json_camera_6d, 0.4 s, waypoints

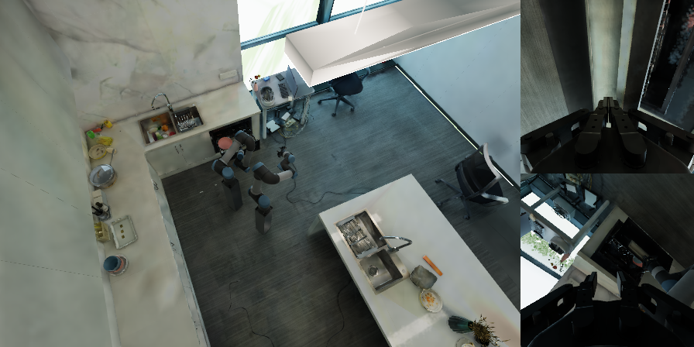R 208 -260 2816, -38 -41 83, -55 82 15, 31. L -241 -312 3297, -2 -38 92, -28 -88 -37, 1. Camera 2987, 0 -45 -89
{"right": {"position": [0.208, -0.260, 2.816], "rotation": [0.744, 0.400, 0.535, -0.549, 0.822, 0.150], "gripper": 0.031}, "left": {"position": [-0.241, -0.312, 3.297], "rotation": [-0.959, 0.268, 0.088, -0.282, -0.884, -0.373], "gripper": 0.001}}

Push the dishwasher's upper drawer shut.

{"right": {"position": [0.208, -0.260, 2.816], "rotation": [0.744, 0.400, 0.535, -0.549, 0.822, 0.150], "gripper": 0.031}, "left": {"position": [-0.248, -0.323, 3.306], "rotation": [-0.963, 0.263, 0.055, -0.261, -0.867, -0.424], "gripper": 0.000}}
